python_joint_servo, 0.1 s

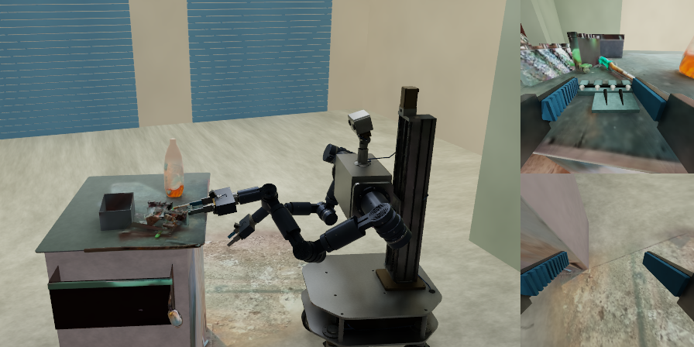R joints 112 -91 74 77 -10 -52 -157, 640 -417 -450, 75 0 -66, -4 -100 -4, 92. L joints -141 -106 139 -78 37 77 -56, 786 198 15, 98 11 -16, 11 -99 0, 66. Torso joints 227. Base. Camera 670 2029 820, -7 -94 -34, -100 8 0
right.servo_j([1.949, -1.582, 1.297, 1.349, -0.173, -0.906, -2.733])
right.gripper.move(0.092)
left.servo_j([-2.467, -1.842, 2.434, -1.368, 0.652, 1.347, -0.980])
left.gripper.move(0.066)
torso.move(0.227)
base.move(0.000, 0.000, 0.000)

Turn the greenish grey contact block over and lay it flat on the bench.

left.servo_j([-2.482, -1.845, 2.431, -1.368, 0.640, 1.359, -0.965])
left.gripper.move(0.025)
base.move(0.000, 0.000, -0.001)
